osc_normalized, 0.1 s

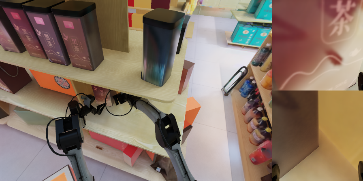R 564 126 61, 67 49 -57, 59 -81 0, 98. L 525 265 47, 74 -66 -6, -66 -75 2, 98. Camera -121 29 794, 70 -1 -71, -1 -100 0

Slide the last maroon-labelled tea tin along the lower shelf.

[-0.036, -0.031, -0.002, 0.012, 0.001, -0.039, -1.00, -0.033, -0.015, 0.000, 0.005, -0.003, -0.001, -1.00]
